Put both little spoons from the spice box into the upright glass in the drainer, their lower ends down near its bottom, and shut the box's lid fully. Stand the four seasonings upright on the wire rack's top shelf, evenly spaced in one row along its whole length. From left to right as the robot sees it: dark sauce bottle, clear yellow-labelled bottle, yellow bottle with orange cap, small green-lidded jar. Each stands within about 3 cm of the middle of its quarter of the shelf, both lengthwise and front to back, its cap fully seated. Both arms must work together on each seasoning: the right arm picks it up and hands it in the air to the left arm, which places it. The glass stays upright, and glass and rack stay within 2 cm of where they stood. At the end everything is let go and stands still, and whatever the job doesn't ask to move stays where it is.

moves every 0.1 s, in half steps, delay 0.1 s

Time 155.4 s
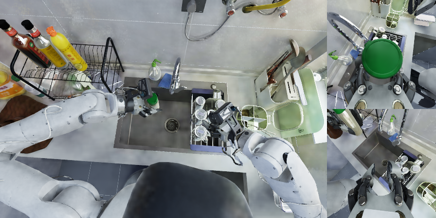C571 R544655292440553560577516562032e624650194 L498658309586547522525500403050e377615254

R528514497496508503500 L476488513500492500490
R528514495496508503500 L476488515502492500490
R528512495499510504500 L476488515502494500490
R530514496497510505500 L476490515500494500490
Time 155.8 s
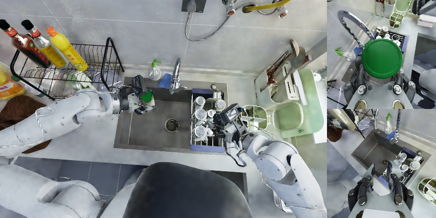C571 R549657292442552563580520557032e625648189 L493656312584547526530500404050e375617250

R529516494496508503500 L474488515500492498490
R526512497498508502500 L477490517500492498490
R524512498496508503500 L478490514500492500490
R524514496497508505500 L476490515500492500490
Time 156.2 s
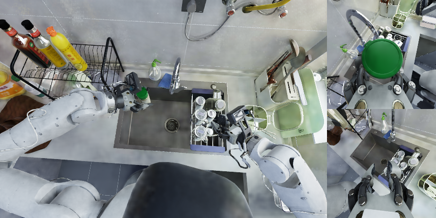C571 R554659291444551565582523552032e626645183 L488654314583547530534500406050e373620247

R526514495497508505500 L475486517500492500490
R528516495497508505500 L475488517500494500490
R528512495497510505500 L473486517502492498490
R528514495496510503500 L470488522500490498490
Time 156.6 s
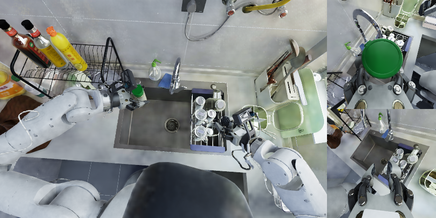C571 R558661291446550568584528547032e626642178 L484652316582547533538500407050e372622244

R528514495496508503500 L472488522500492500490
R522512496498506502500 L475488519500492500490
R524512496498508502500 L473488519500492500490
R524514496497510505500 L471488520500492500490
